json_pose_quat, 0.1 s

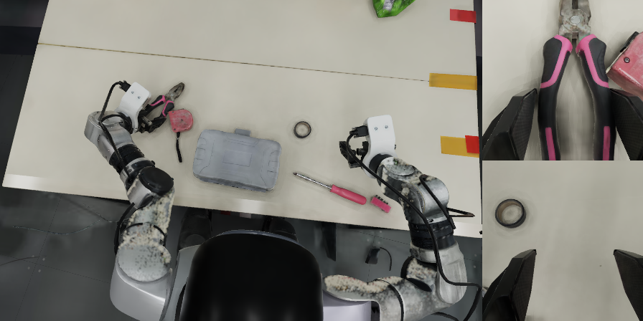R 312 -213 99, 60 20 -77, 30 -95 -1, 60. L 346 268 15, 57 -32 -76, -48 -88 1, 54. Camera 96 16 755, 21 2 -98, 14 -99 1
{"right": {"position": [0.312, -0.213, 0.099], "rotation": [0.054, -0.931, -0.143, -0.332], "gripper": 0.060}, "left": {"position": [0.346, 0.268, 0.015], "rotation": [0.091, 0.909, -0.233, 0.334], "gripper": 0.054}}

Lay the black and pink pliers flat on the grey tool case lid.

{"right": {"position": [0.316, -0.202, 0.097], "rotation": [0.055, -0.926, -0.144, -0.343]}, "left": {"position": [0.345, 0.270, 0.019], "rotation": [0.090, 0.911, -0.229, 0.332], "gripper": 0.042}}
